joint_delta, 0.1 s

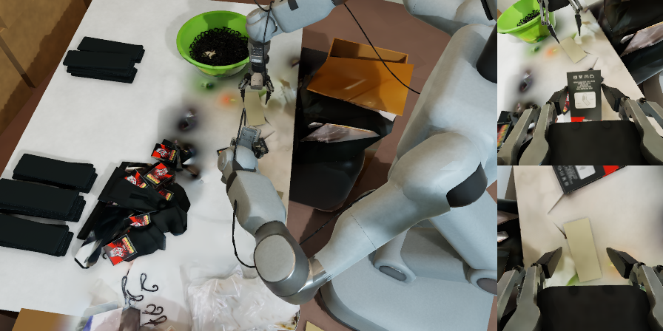R joints 24 71 -104 46 41 13 -55, 583 -145 65, -6 23 -97, 90 42 5, 82. L joints 10 -40 50 -91 -32 15 32, 493 59 112, 24 -63 -74, -97 -19 -15, 62. Camera 151 695 1192, 24 -45 -86, -87 -49 1

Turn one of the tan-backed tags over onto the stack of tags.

R507533467510441495523501 L466462515523581523564495
